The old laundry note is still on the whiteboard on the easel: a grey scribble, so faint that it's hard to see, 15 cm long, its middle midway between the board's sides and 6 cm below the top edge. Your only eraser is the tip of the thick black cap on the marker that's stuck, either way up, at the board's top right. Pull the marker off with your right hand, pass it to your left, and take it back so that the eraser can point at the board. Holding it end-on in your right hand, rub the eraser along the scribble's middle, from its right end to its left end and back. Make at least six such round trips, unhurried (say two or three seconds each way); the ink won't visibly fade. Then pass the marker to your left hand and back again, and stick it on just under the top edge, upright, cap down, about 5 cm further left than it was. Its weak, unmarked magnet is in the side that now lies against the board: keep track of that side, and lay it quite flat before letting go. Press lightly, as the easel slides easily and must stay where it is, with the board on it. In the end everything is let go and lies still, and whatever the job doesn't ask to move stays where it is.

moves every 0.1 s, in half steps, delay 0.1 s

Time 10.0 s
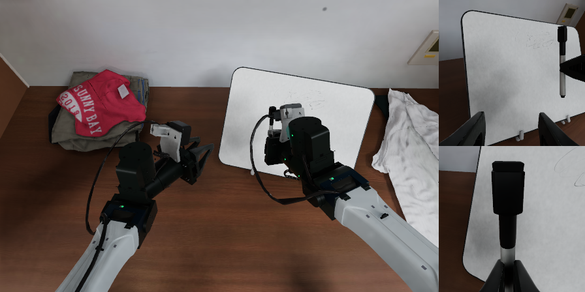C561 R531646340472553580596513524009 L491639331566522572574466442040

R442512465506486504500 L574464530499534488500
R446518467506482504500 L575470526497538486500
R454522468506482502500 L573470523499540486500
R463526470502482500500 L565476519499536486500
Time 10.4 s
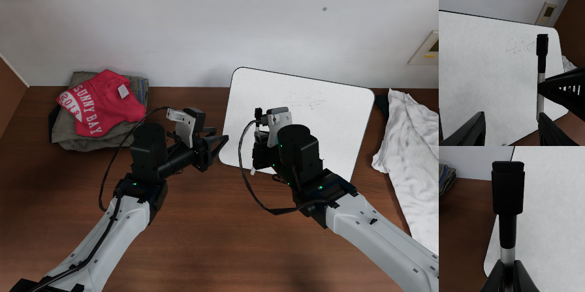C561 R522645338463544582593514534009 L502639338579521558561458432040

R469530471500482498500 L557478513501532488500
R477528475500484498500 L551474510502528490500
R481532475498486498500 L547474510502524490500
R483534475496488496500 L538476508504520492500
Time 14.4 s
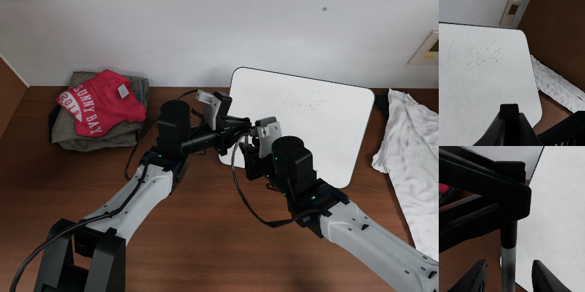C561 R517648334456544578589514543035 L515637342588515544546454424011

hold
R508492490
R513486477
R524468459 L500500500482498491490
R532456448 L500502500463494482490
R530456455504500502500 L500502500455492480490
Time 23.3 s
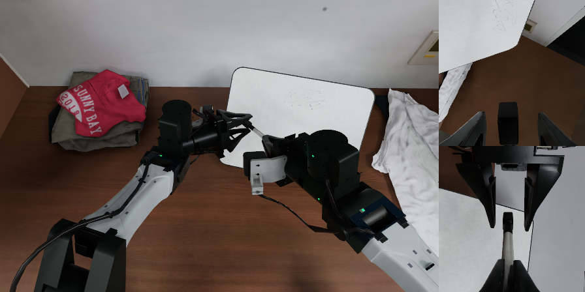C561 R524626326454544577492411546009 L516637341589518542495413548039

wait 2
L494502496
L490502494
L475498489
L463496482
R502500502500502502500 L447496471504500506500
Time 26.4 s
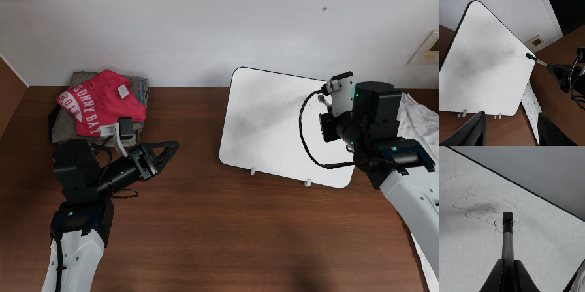C561 R568631350503559581597479512009 L473629322574517565546417469039

R535512522488542539500
R525508515493532528500
R521508511493530526500
R518510509491530526500
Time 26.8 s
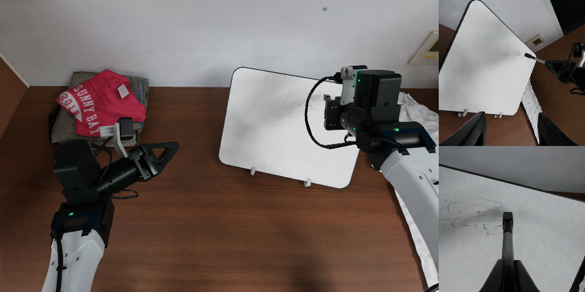C561 R571633352506563577600492499009 L473629322574517565546417469039

R518510509493528522500
R516512507495524518500
R516510497497516512500
R518508491498510508500
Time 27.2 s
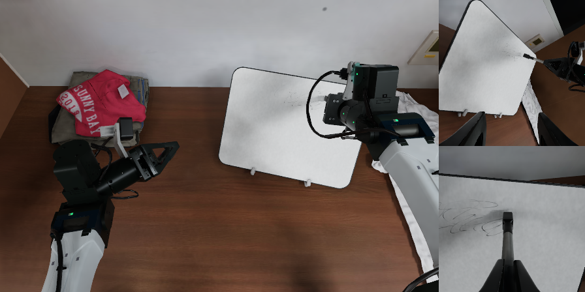C561 R572634353508566575599502488009 L473629322574517565546417469039

R517508489498506504500
R515510485
R513512481498504504500
R511514479
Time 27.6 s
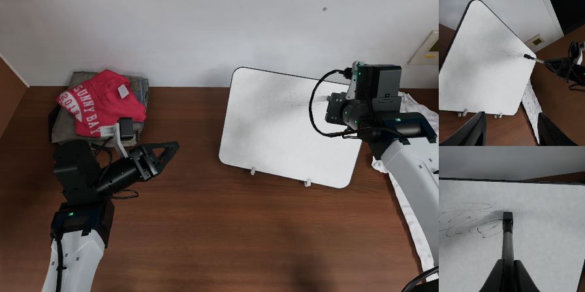C561 R573634353509566575599503486009 L473629322574517565546417469039

R511514477
R507508480
R507504482
R505504484
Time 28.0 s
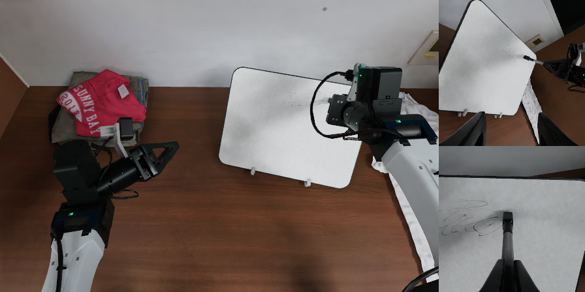C561 R574635353509566574599503485009 L473629322574517565546417469039

R505506484
R505506484
R503504486
R502502492
R500504496
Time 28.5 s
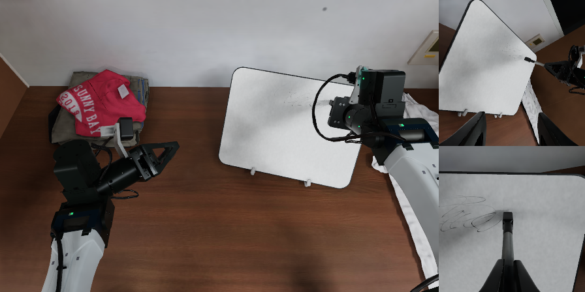C561 R575635351509566574599504485009 L473629322574517565546417470039

hold
hold
hold
hold
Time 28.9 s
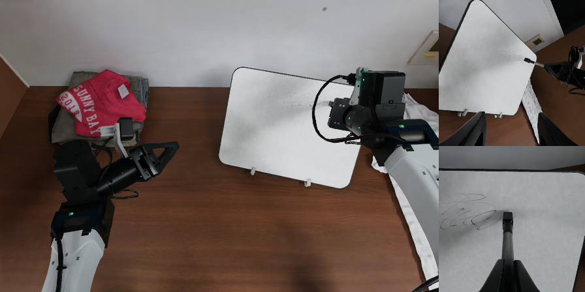C561 R575636351509567574599504485009 L473629322574517565546416470039

hold
R497500512500500498500
R493500522498500496500
R491504526
R489506531
R491508526496502496500
R491502524
R485504523
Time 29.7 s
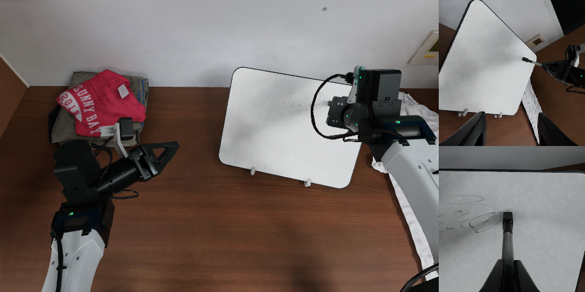C561 R575637353510568573599504484009 L473629322574517565546416470039

R481506519498500496500
R463508522
R449510522496500496500
R439510525
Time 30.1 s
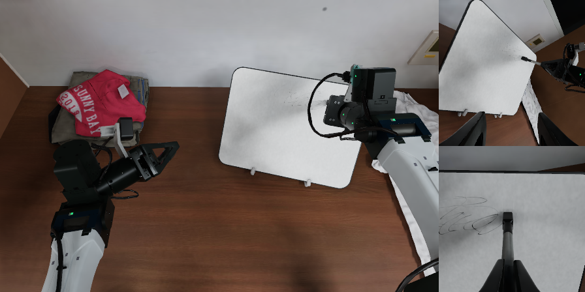C561 R571637354510568573599503484009 L473629322574517565546416470039

R437510525
R439510527
R439510525
R439510525
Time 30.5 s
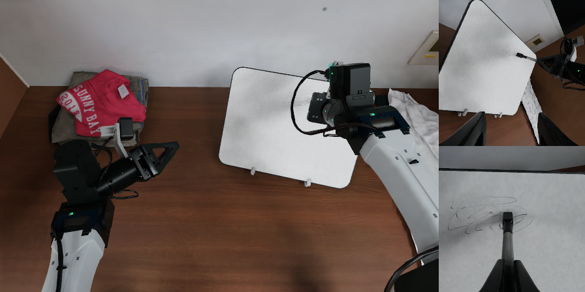C561 R562637356510568572599502484009 L473629322574517565546416470039

R439510525
R437512525
R437512523
R437514523
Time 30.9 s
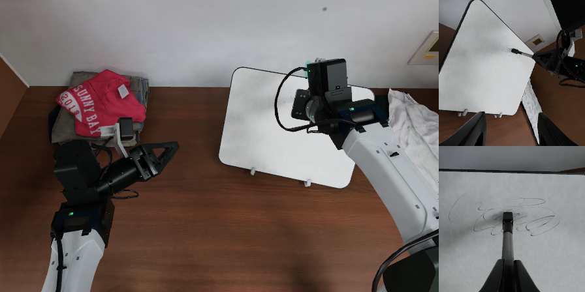C561 R554637358510569572599502484009 L473629322574517565546416470039

R437514523
R437514523
R435514523
R435514523
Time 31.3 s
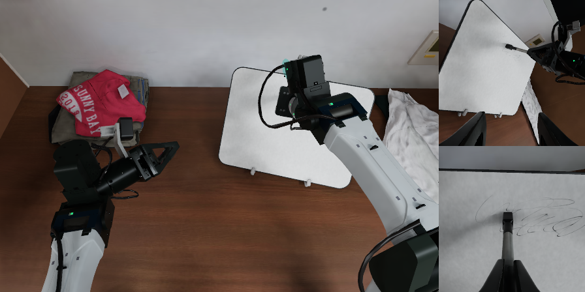C561 R545637360510569572599502484009 L473629322574517565546416470039

R435514523
R439516521
R441518521
R453518516
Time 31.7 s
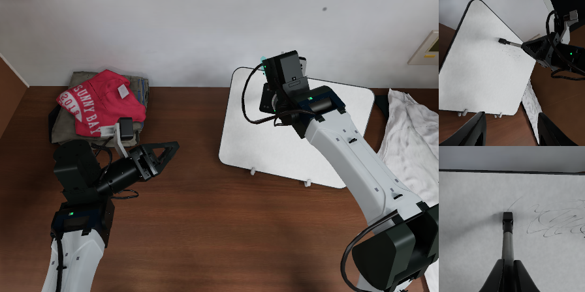C561 R536637362510569572599503484009 L473629322574517565546416470039

R463518514
R480510509500500498500
R492504504500500500500
R502502502
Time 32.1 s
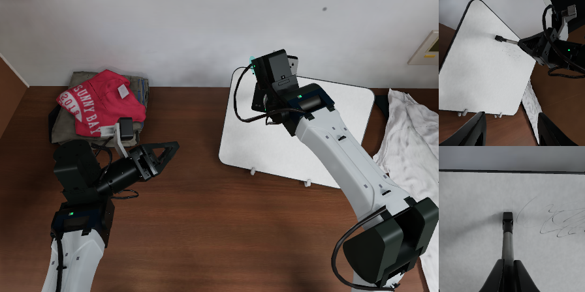C561 R534637363510569572599503484009 L473629322574517565546416470039

R508500500500500502500
R520502493
R534502490
R547502488
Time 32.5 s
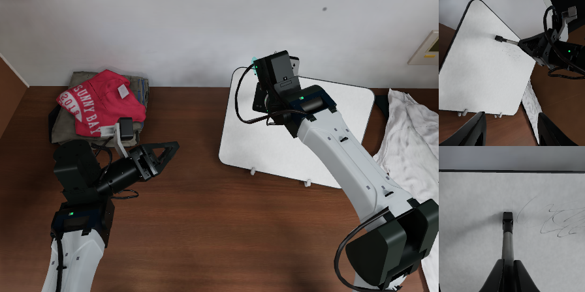C561 R536638362508569572599505484009 L473629322574517565546416470039

R553502487
R555504487498498494500
R555506487498496494500
R553506487498496494500
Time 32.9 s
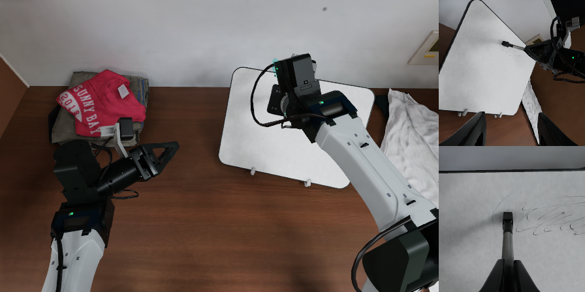C561 R544637360508568573598507483009 L473629322574517565546416470039

R553506487498496492500
R551506488498496492500
R551508488496496492500
R553508487496496494500
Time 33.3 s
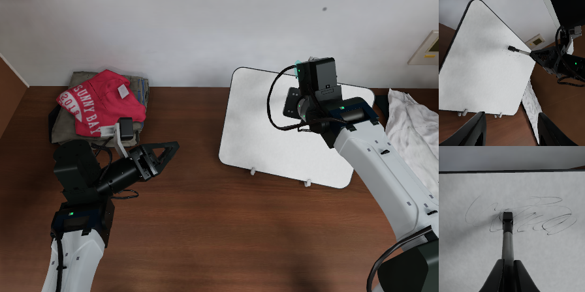C561 R553637358509569572598506482009 L473629322574517565546416470039

R553506487498496494500
R551508488498496494500
R551508488498496492500
R549508488496494494500
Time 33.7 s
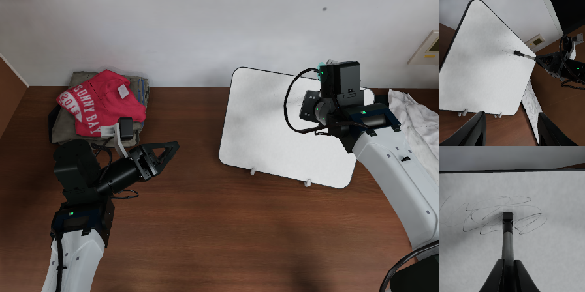C561 R562637356509568573598507482009 L473629322574517565546416470039

R549508488496494494500
R534508492498494494500
R528508493498494494500
R524508493496494494500
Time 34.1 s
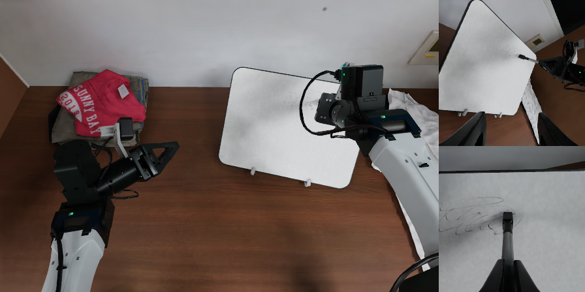C561 R569638354509568572598506483009 L473629322574517565546416470039

R526506493496496496500
R524506495498496496500
R518506493498496494500
R512500491500496494500
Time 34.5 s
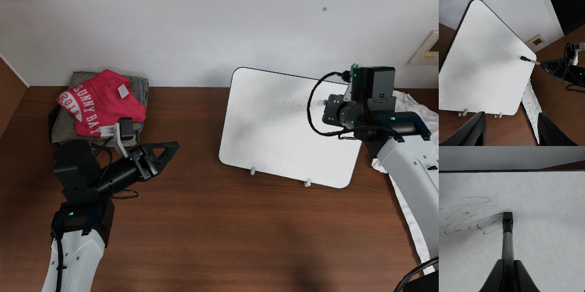C561 R573638353508569572598506483009 L473629322574517565546416470039

R508492490502496496500
R506490490
R506492492
R502496494
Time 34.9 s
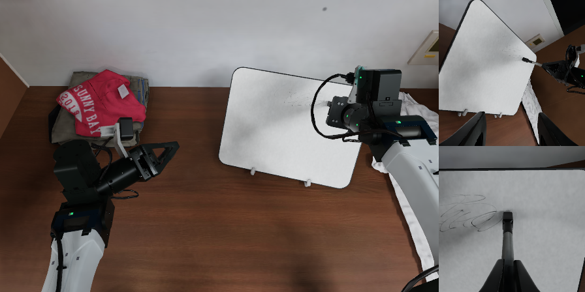C561 R575636352509568573598506483009 L473629322574517565546416470039

R502502496500496496500
R500502498500496496500
hold
hold
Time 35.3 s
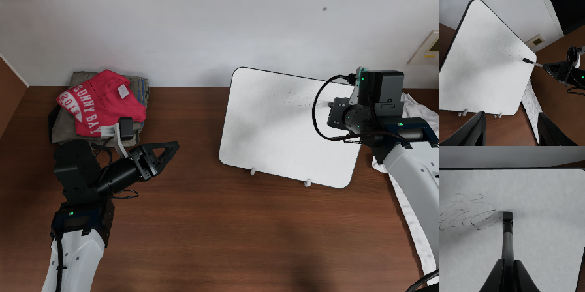C561 R575637351508568573598506483009 L473629322574517565546416470039

hold
hold
hold
hold
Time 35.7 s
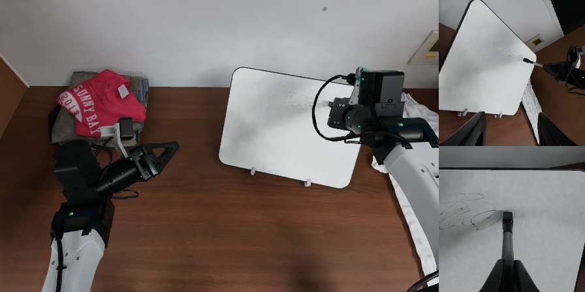C561 R575637351508568573599505484009 L473629322574517565546416470039

hold
R495500512500500498500
R489500525498502496500
R487502527
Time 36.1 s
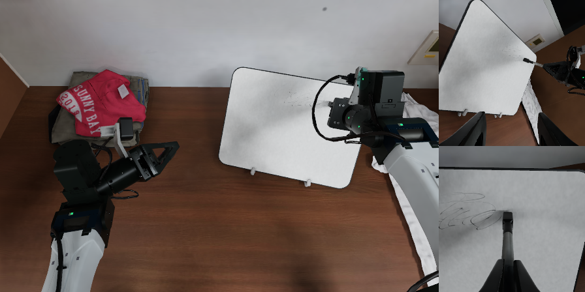C561 R575636351508568573599504485009 L473629322574517565546416470039

R489502531
R483510523496502496500
R479512521
R465510520
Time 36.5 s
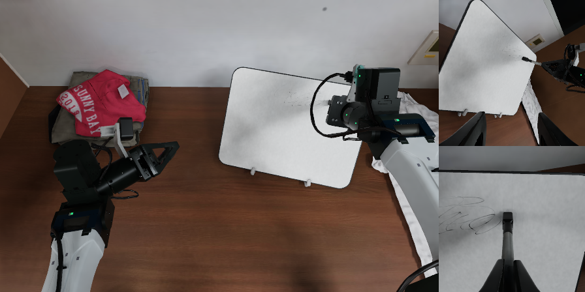C561 R574637353510568572599502484009 L473629322574517565546416470039

R451512522496502498500
R439510525
R437510527
R439512525
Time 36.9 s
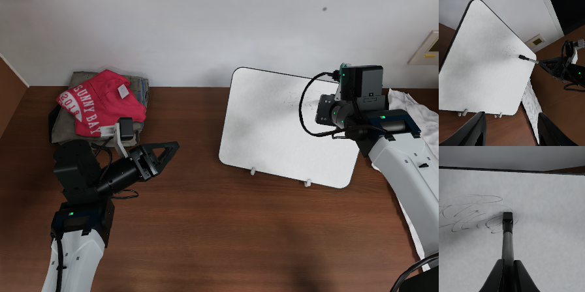C561 R567637355510569572599501486009 L473629322574517565546416470039

R441512525498506500500
R439512525498506500500
R439512525498506500500
R439512525498506502500
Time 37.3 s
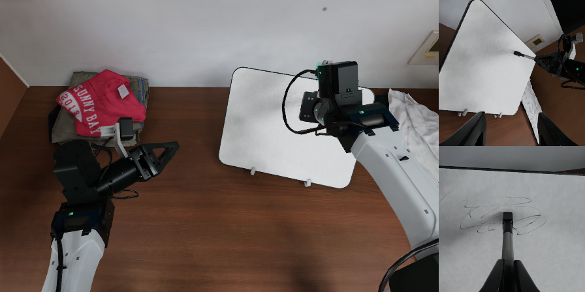C561 R558637357510568572599500486009 L473629322574517565546416470039

R439514525498506502500
R437514525498506502500
R437514523
R437516523
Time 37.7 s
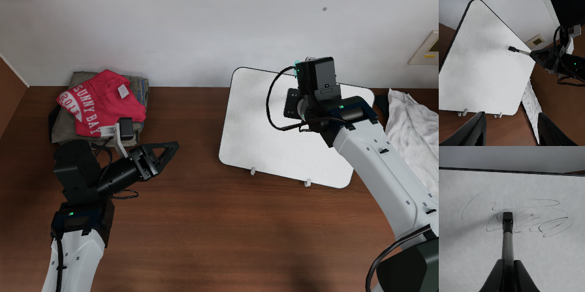C561 R549637359510569572599501486009 L473629322574517565546416470039

R437516523
R437516523
R435516521
R437518521
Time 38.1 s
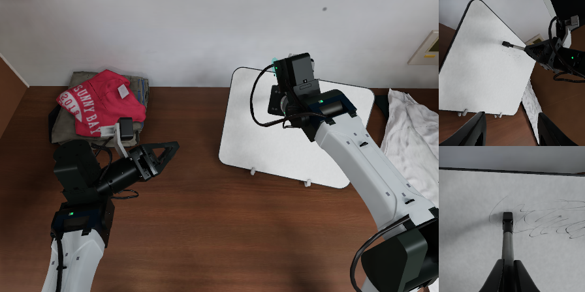C561 R541637361510569572599501486009 L473629322574517565546416470039

R439518521
R453520518
R465520516
R482512509
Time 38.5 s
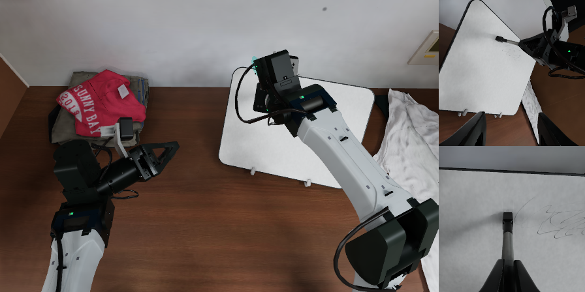C561 R534637363510569572599501485009 L473629322574517565546416470039

R492506504500504504500
R502504502
R508502500
R520504493
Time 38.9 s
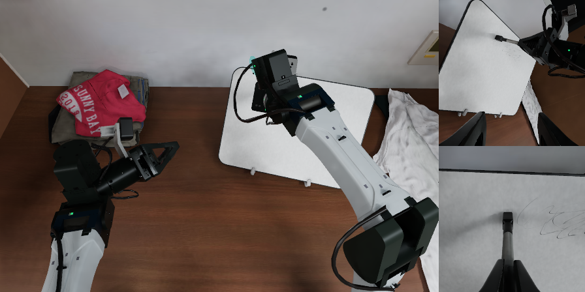C561 R534637363509568572599502485009 L473629322574517565546416470039

R535504488
R549504488
R555504487
R555506487
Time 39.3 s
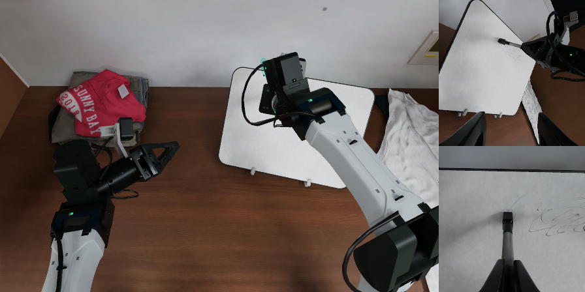C561 R540637361509568572599504484009 L473629322574517565546416470039

R553506487
R553506487
R553508487
R553508487
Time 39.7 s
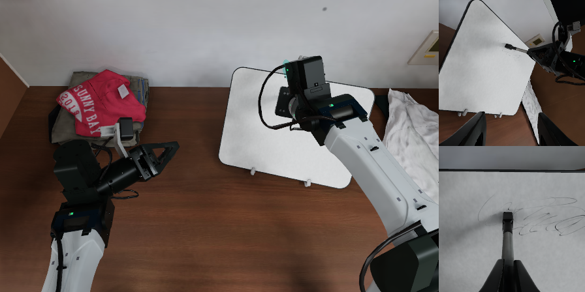C561 R550637358509568573599505484009 L473629322574517565546416470039

R553508487
R551508488
R551508488
R551508488
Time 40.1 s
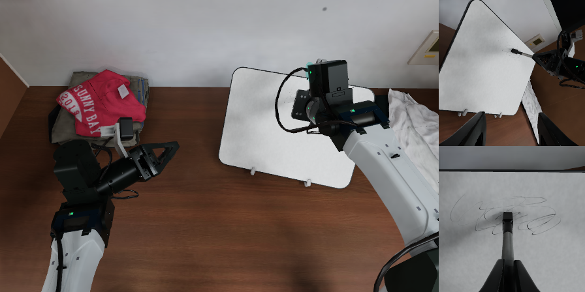C561 R558638357509568573599505484009 L473629322574517565546416470039

R552508490
R550508490
R549510488
R532510490
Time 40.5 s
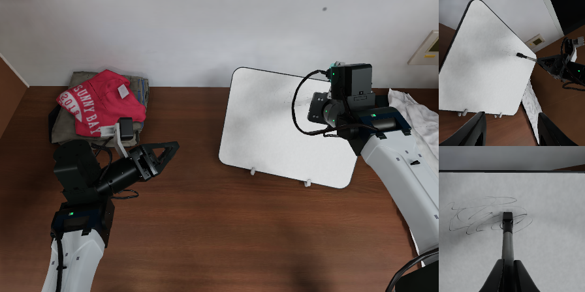C561 R567637355509568573599505483009 L473629322574517565546416470039

R530510493
R526510495
R526508495
R522506495
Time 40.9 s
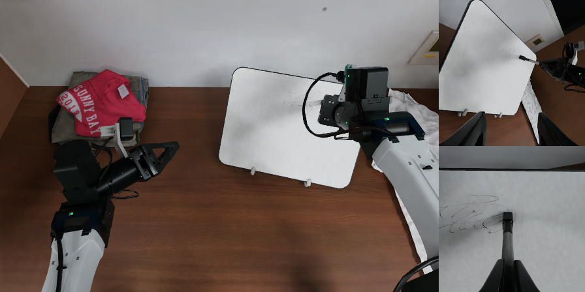C561 R572638353509568573599504484009 L473629322574517565546416470039

R518506495
R512498493
R510490492502498500500
R506490490
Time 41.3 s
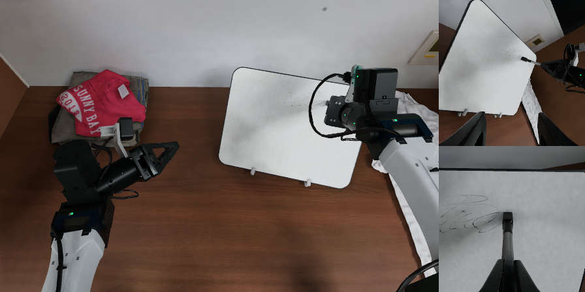C561 R574637352509568573599504484009 L473629322574517565546416470039

R503494488
R502498492
R502502496
hold
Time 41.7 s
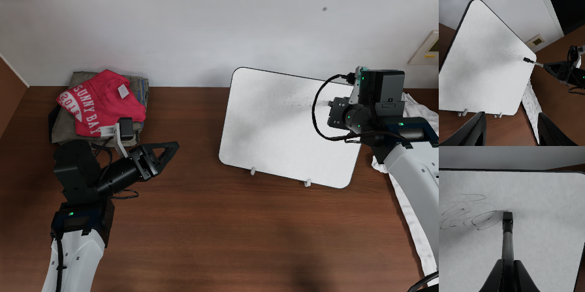C561 R575636351508568573599504485009 L473629322574517565546416470039

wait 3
R495502512500502498500
R489502525498502496500
R487504527
R489504531
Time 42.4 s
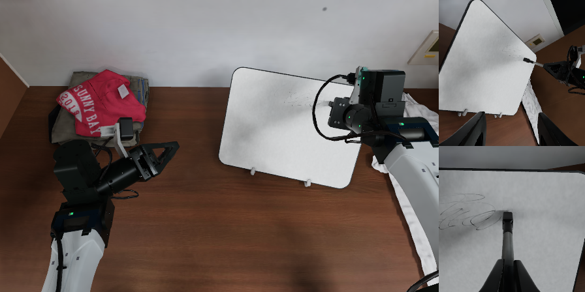C561 R575636352509568573599504485009 L473629322574517565546416470039

R483510525498502496500
R479510521496502496500
R463508522
R451510522
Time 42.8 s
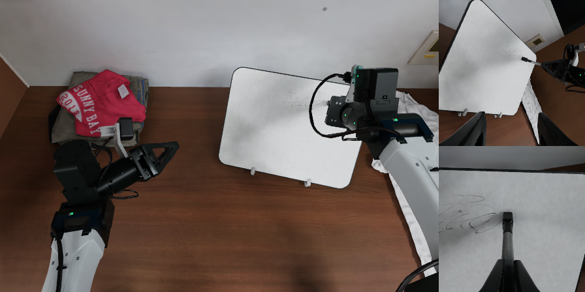C561 R574637353510569572599501485009 L473629322574517565546416470039

R439510525
R437512525
R439512527
R439512525498506500500
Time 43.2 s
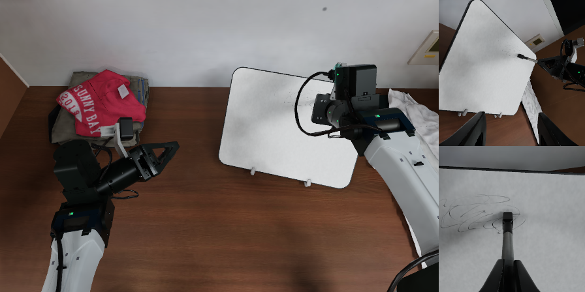C561 R565638355510568572599501486009 L473629322574517565546416470039

R439512525498506500500
R437512525
R439512525
R439512525
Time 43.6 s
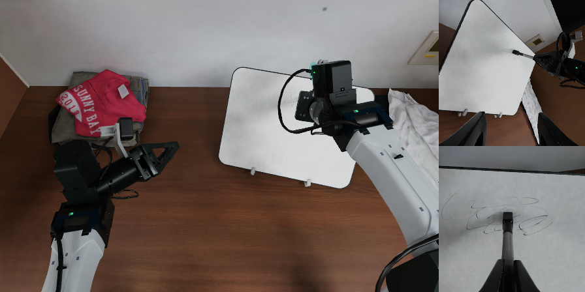C561 R556638357510568572599500486009 L473629322574517565546416470039

R437514525
R437514523
R435516523
R437516523
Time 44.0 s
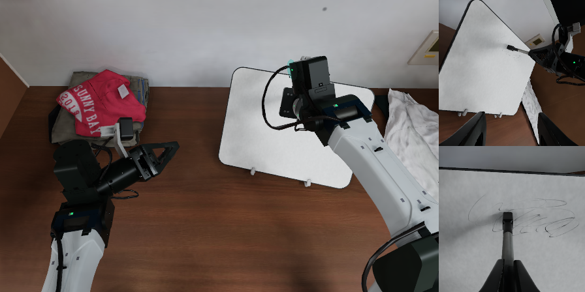C561 R546637360510569572599500486009 L473629322574517565546416470039

R435516523
R435516523
R437518521
R441518521
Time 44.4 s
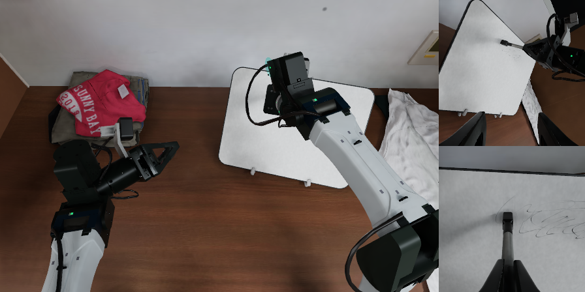C561 R538637362510569572599500486009 L473629322574517565546416470039

R453518516
R463518516
R480512509500504502500
R492506504500504504500
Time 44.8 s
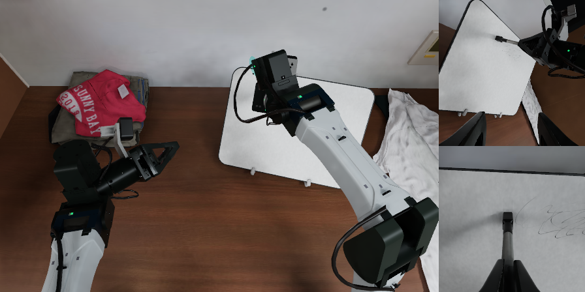C561 R534637363510569572599501485009 L473629322574517565546416470039

R502504502
R508502500500502506500
R520504493
R534504490
